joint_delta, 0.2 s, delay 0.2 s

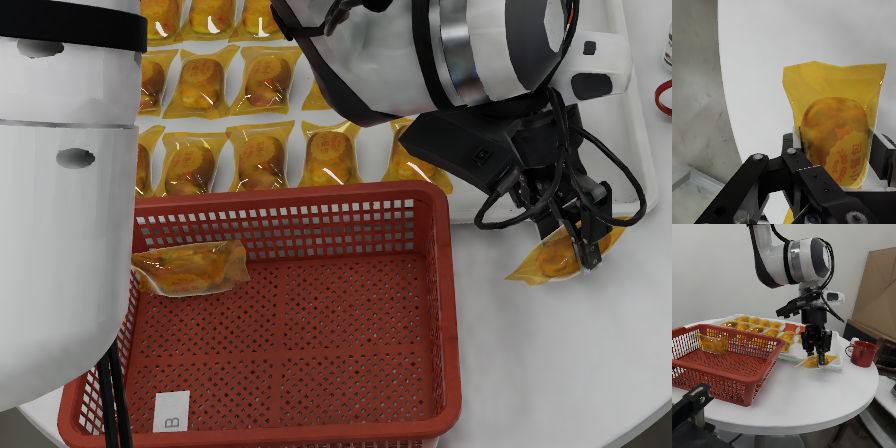R joints -1 44 -16 -110 -15 143 45, 524 -211 65, -24 -26 -93, 67 65 -36, 50. Camera -97 -209 855, 61 21 -76, 19 -97 -12

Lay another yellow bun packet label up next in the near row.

R513483490477501507492460
